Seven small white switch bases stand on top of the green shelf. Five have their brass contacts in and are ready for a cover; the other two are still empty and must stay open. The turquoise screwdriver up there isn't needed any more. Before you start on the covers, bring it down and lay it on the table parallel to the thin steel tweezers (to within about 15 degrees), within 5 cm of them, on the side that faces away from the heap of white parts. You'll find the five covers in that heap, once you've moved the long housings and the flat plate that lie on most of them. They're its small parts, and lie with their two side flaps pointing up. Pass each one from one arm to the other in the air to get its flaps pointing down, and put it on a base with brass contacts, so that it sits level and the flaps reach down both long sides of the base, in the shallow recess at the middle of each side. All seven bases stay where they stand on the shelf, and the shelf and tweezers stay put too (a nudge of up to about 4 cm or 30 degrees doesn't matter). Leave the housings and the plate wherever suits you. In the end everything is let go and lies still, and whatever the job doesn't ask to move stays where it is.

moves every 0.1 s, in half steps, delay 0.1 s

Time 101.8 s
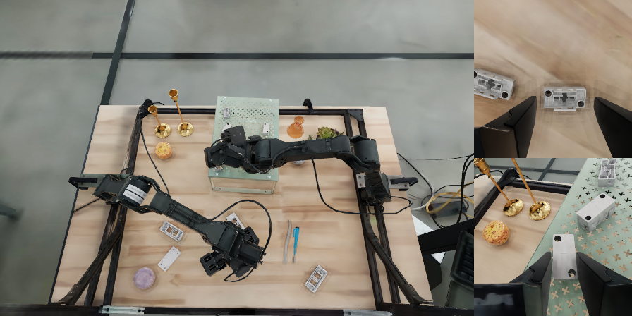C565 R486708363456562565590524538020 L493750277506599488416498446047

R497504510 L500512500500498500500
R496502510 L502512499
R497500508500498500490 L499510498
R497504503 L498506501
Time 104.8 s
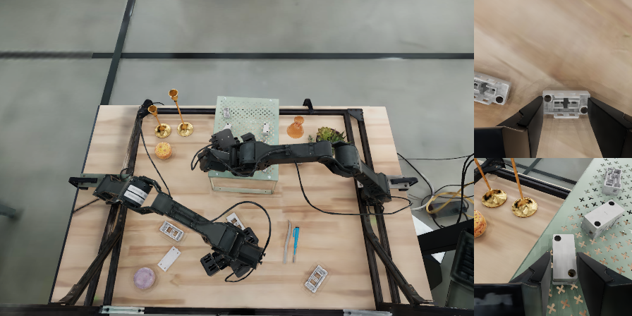C565 R483712365468562572591499541025 L493753277506599488417498445036

L499474498
R500486500 L502464499505500496490
R500476500 L501456502510502492490
R501466502 L501442502516502485490
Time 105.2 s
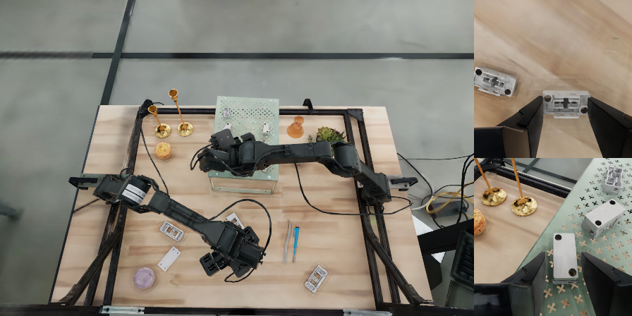C565 R483711365469563571591499541028 L493747277507599489416500445035

R500462500 L501434502519504484490
R507458469494502507500 L499430524521504483490
R513456441488504513500 L494432550521504483490
R513458430479504522500 L494440559522504480490
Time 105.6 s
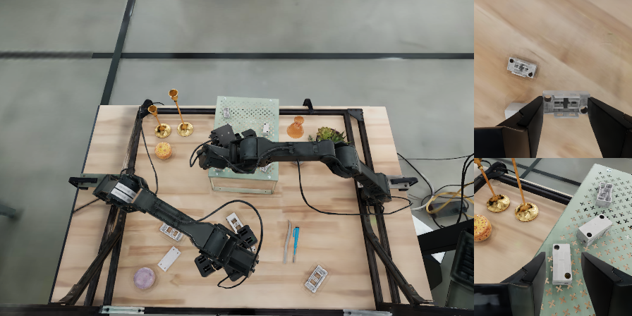C565 R484703361468563570591502540028 L493734280518598502416516449035

R513460441472506527500 L495448552522504480490
R509478459468508528500 L494462533521504483490
R506494467468508528500 L496472523521504483490
R505502470467508526500 L499480518521504483490
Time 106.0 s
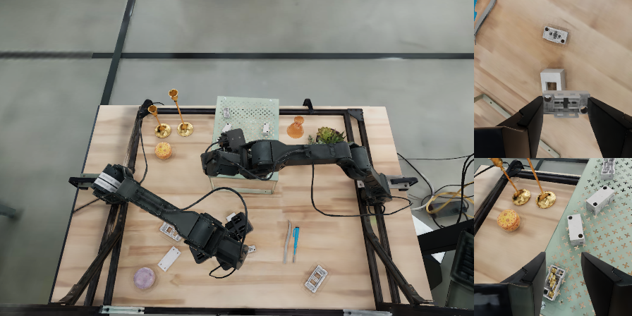C565 R487697350458569560591526533028 L492724289530594516418534455035

R506500472467508526500 L499480518521504483490
R506498472467508526500 L499478518520504481490
R505500470469506524500 L499478520520506481490
R505500470466506522500 L499478520521504483490
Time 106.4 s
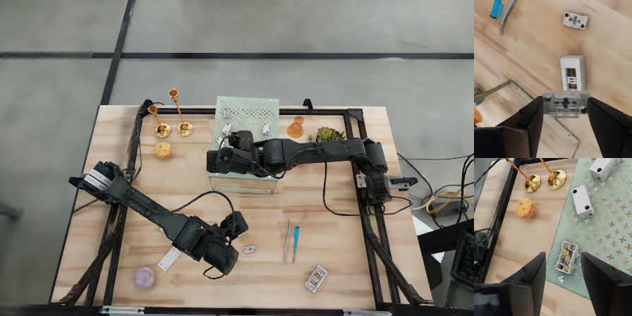C565 R488697345449572546585548520028 L492720293542586528421550464035

R505498470466506522500 L497478519521504483490
R506500472465506521500 L497478519521504483490
R503500471466506518500 L499478518521504483490
R505498470466506518500 L499478520521504483490
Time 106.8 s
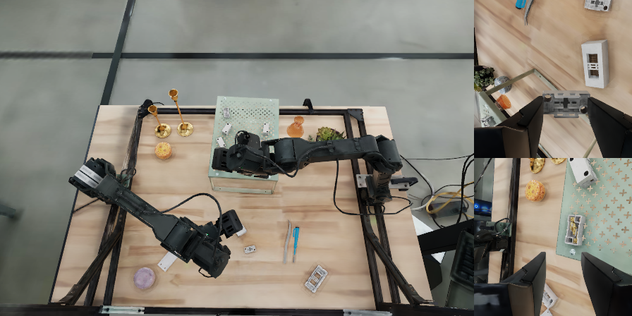C565 R489697339440573532578563503028 L492716297553576538427564475035

R506498472466506518500 L499478520520504481490
R506500472464504517500 L499476518520504481490
R505498470463504515500 L496476517521504483490
R505498470464504512500 L497478519521504483490
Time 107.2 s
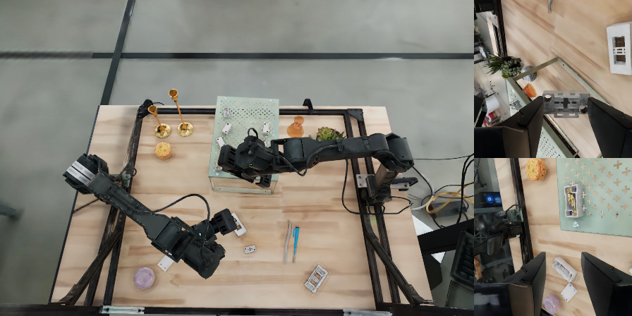C565 R490698334432571517569570484028 L492711300563562546435575487035

R505500470464504512500 L499476518521504483490
R505502470463502511500 L499476518520506481490
R506502472463502511500 L497478519521504483490
R506500472464502508500 L496478517521504483490
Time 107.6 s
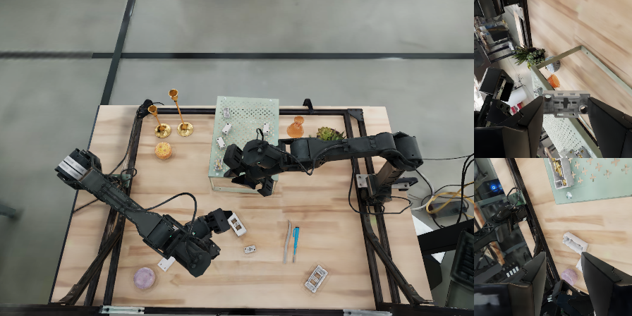C565 R492698328426567501563569465028 L491707304572547551445583501035

R504498472466500507500 L499478518519504484490
R504496479478500505500 L498486512513502488490
R504498483480500504500 L497486510511502491490
R504498483478500505500 L497486510513502488490
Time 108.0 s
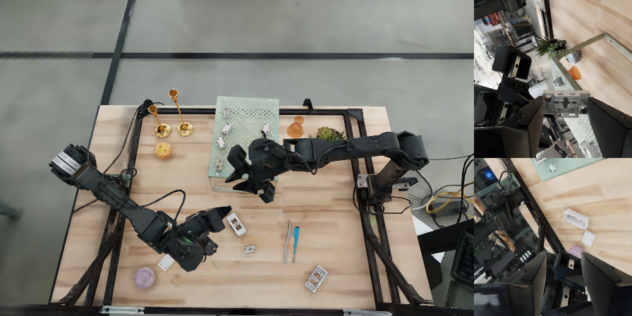C565 R493698323423563489559564451028 L491703307577534554453588512035

R504500483476498503500 L498486512514502488490
R502500488486500502500 L499492507509502494490
R503494486481500501500 L499488507510502492490
R504486479471498503500 L499482513516504485490
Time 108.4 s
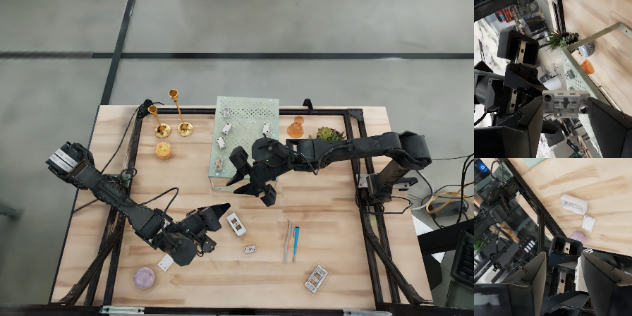C565 R493698320422559481558558443028 L491701309580525555459589520035

R505482474465496504500 L497480514520504481490
R505484474464496502500 L497482514523504482490
R504484479470496501500 L496484512518504486490
R504486483477496501500 L497486510514502488490
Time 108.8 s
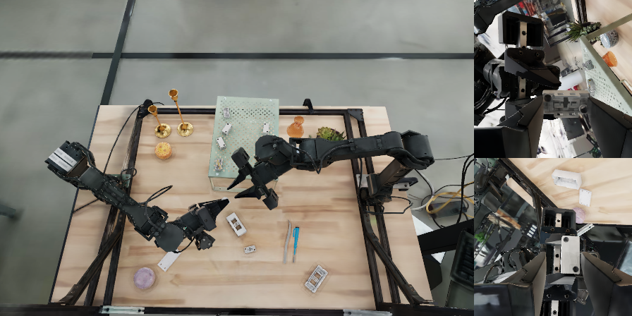C565 R494696315421552467558545432028 L491697311583508555470590533035

R503492490487498499500 L500494504506502493490
R501496497
hold
hold
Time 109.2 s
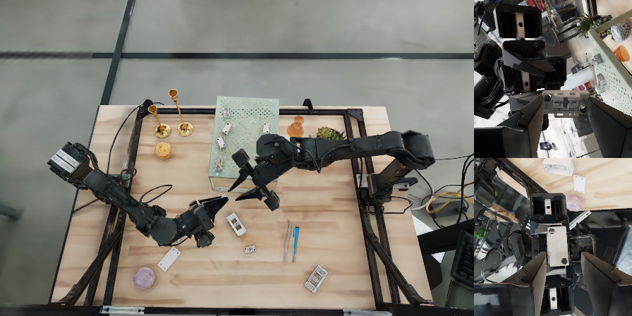C565 R494695314422549462559539429028 L491696313584503554473589537035

hold
hold
hold
hold
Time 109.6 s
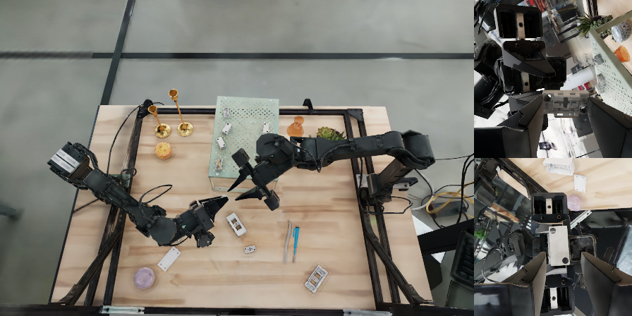C565 R494694314422549462559539429028 L491696313584503554474589537035

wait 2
R496502500503500503500
R490506497506500504500
R484510493506500504500
R480512493506500504500
R479510491506500504500
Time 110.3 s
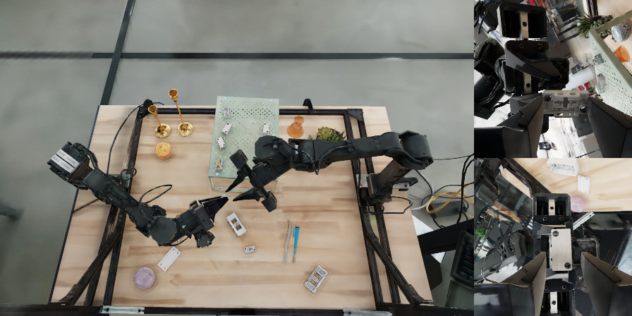C565 R492695313420548464558542430028 L491696313584503554474589537035

R482510492
R487508494
R494504496
hold
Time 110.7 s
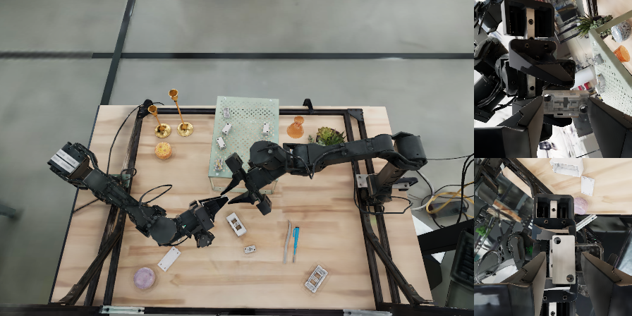C565 R489697312420548465557545431028 L491696313584503554474589537035

hold
R498500501500502500472
R497500499500500500472
R499500498500500500480
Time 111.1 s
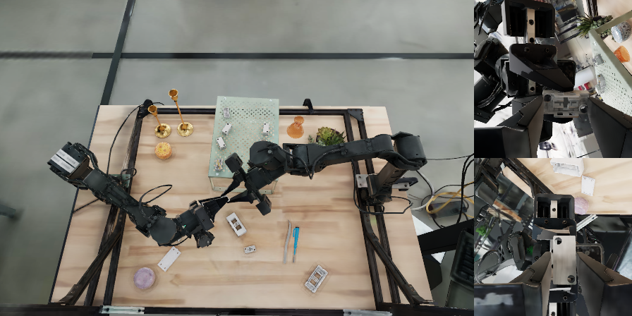C565 R489697312420548465557545431020 L491696312584503554474589537035

R500500500500500500481
R500502500499500498481 L500498500500498500514
L501500502500498500513
L500500500500500500512
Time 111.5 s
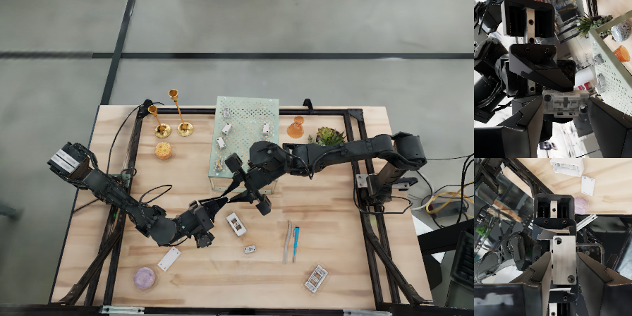C565 R489697312420548465557545431020 L491695312584503554474589537041

hold
R501498502 L497500497
R503500503 L496500495
R505498502 L490500491
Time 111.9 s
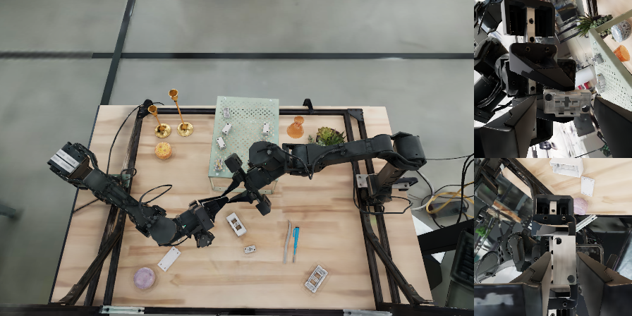C565 R489697312420549465557544431020 L490695312584503554474589537047

R506498504 L484500487
R509498507 L481504486
R512500508 L481504486498498501500
R513500512506500498490 L490508487492494501500
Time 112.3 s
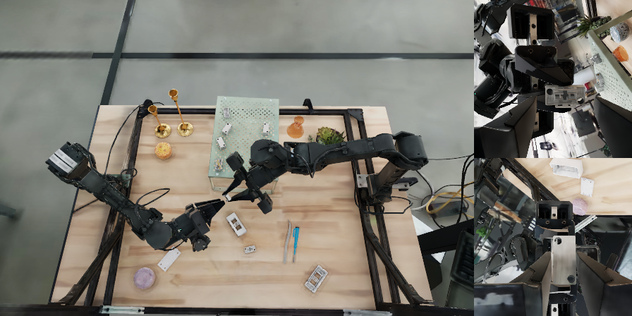C565 R490697313420549465557544431020 L487696310584503554473589537047

R514502514510498494490 L496512484487492499500
R515504520515498490490 L504520488480490499500
R515504522517498489490 L508522488477488501500
R516508524519498488490 L511524489475486502500
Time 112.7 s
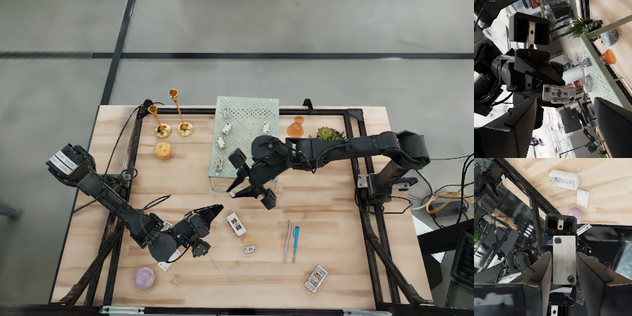C565 R493698316423555468560546435020 L487698307581508558472592526047

R516508524519496488490 L510526492477484501500
R514504524520496490490 L511522489476486499500
R516506524517498489490 L511524489476486499500
R517508526517498489490 L511524489475486502494
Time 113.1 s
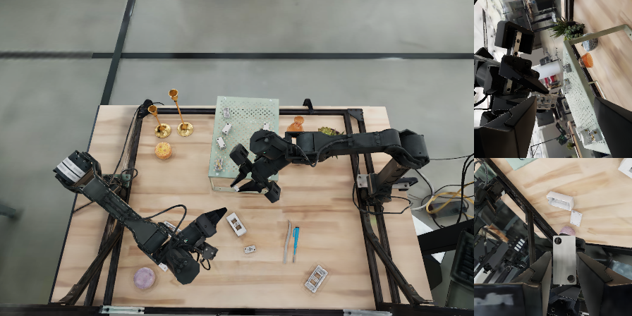C565 R496698321428565474565549442020 L489703305575518564470595507047

R516508524519498488490 L511524489475486502494
R515508522519496488490 L510524487474486500490
R514506524519498488490 L510524487477486501493
R516506524519498488490 L511524489475486502492
